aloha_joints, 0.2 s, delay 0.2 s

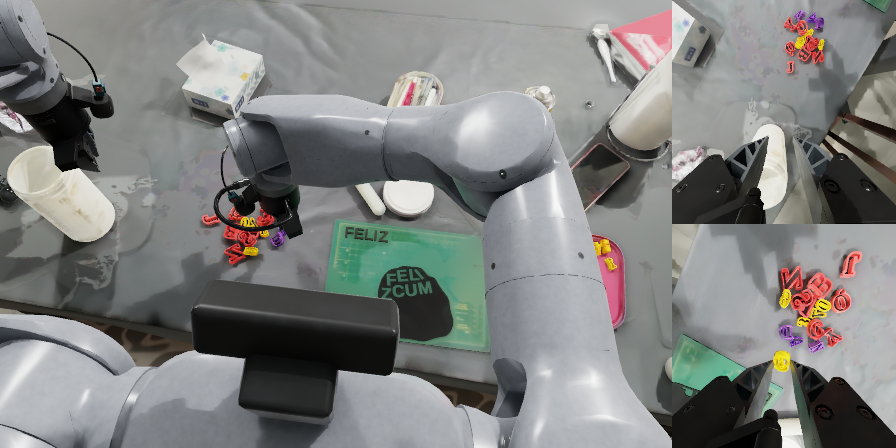R joints -2 -94 -26 -72 28 39 57, 367 106 81, 1 -1 -100, 86 51 0, 18. L joints -63 -36 87 -97 -49 27 -58, 364 396 229, 0 0 -100, -92 -39 1, 28. Camera 5 -28 864, 42 5 -90, 12 -99 0
[-1.094, -0.633, 1.511, -1.696, -0.857, 0.477, -1.009, 0.34, -0.037, -1.639, -0.450, -1.258, 0.491, 0.688, 0.999, 0.22]

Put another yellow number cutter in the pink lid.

[-1.064, -0.634, 1.483, -1.726, -0.881, 0.518, -0.969, 0.45, -0.035, -1.567, -0.447, -1.321, 0.500, 0.699, 0.977, 0.19]
